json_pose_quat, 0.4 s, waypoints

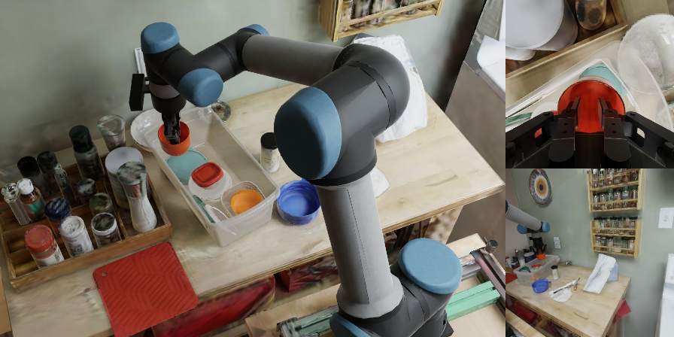R 545 334 150, -1 0 -100, 94 -33 -1, 23. Camera -400 508 1201, 58 -23 -78, -36 -93 0
{"arm": {"position": [0.545, 0.334, 0.150], "rotation": [0.002, -0.815, -0.579, 0.006], "gripper": 0.023}}

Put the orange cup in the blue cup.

{"arm": {"position": [0.546, 0.334, 0.172], "rotation": [-0.001, -0.815, -0.579, 0.003], "gripper": 0.049}}
